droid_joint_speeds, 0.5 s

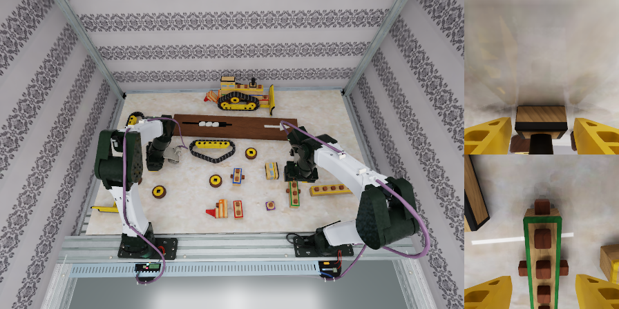R joints 17 83 55 -61 0 22, 225 -232 71, 1 0 -100, -6 -100 0, 46. L joints -3 118 77 -60 -28 69, 333 349 18, -12 49 -86, -98 -22 1, 45. Camera -102 2 848, 49 1 -87, -1 -100 -1

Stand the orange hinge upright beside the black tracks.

[0.00, 0.00, 0.00, 0.00, 0.00, 0.00, 0.51, -0.10, -0.34, 0.12, -0.32, 0.36, -0.12, 0.51]
